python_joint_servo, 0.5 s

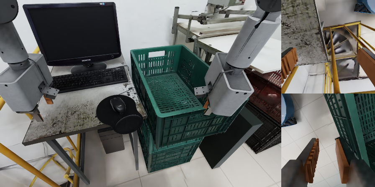R joints -122 -82 48 -79 103 -39, 571 -200 177, 12 0 -99, 98 -17 12, 18. L joints -58 76 -56 -102 112 41, 570 298 174, -1 10 -99, -99 -11 0, 64. Base. Camera 296 0 482, 75 1 -66, 0 -100 -1
right.servo_j([-2.126, -1.430, 0.834, -1.375, 1.799, -0.685])
right.gripper.move(0.018)
left.servo_j([-1.012, 1.327, -0.977, -1.788, 1.952, 0.712])
left.gripper.move(0.064)
base.move(0.000, 0.000, 0.000)

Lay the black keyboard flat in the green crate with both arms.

right.servo_j([-2.157, -1.781, 0.312, -1.434, 1.805, -1.056])
right.gripper.move(0.012)
left.servo_j([-0.980, 1.525, -0.703, -1.713, 1.925, 0.892])
left.gripper.move(0.062)
